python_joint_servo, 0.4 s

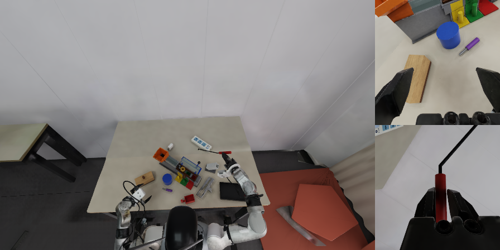R joints -146 -94 135 5 -9 -24 3, 380 -210 336, 90 37 -21, -5 58 82, 14. L joints 21 51 43 -29 -18 28 -65, 232 250 132, 69 -44 -57, -69 -64 -34, 82. Camera -47 -39 1093, 65 4 -76, 3 -100 -3
right.servo_j([-2.547, -1.646, 2.354, 0.094, -0.160, -0.417, 0.050])
right.gripper.move(0.014)
left.servo_j([0.360, 0.899, 0.750, -0.502, -0.313, 0.493, -1.131])
left.gripper.move(0.082)

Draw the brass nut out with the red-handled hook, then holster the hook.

right.servo_j([-2.463, -1.556, 2.246, 0.342, -0.493, -0.680, -0.025])
right.gripper.move(0.000)
